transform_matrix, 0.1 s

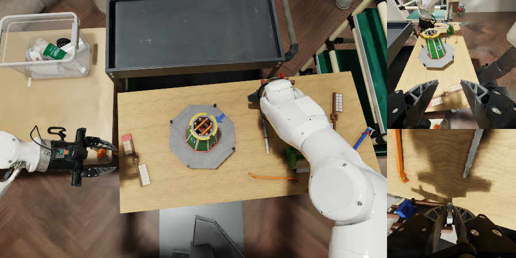R 655 -269 46, 48 -16 -86, -13 96 -25, 10. L 388 252 224, -2 -70 -71, -100 2 0, 45. Camera 308 22 861, 24 -1 -97, -4 -100 0
right matrix: -0.867 -0.133 0.479 0.655 -0.236 0.959 -0.160 -0.269 -0.438 -0.251 -0.863 0.046; gripper: 0.010
left matrix: -0.016 -1.000 -0.015 0.388 -0.709 0.022 -0.705 0.252 0.705 0.000 -0.709 0.224; gripper: 0.045

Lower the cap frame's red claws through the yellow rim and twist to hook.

right matrix: -0.866 -0.129 0.484 0.657 -0.232 0.960 -0.159 -0.270 -0.444 -0.250 -0.861 0.075; gripper: 0.000
left matrix: -0.016 -1.000 -0.017 0.388 -0.709 0.023 -0.705 0.252 0.705 0.001 -0.709 0.224
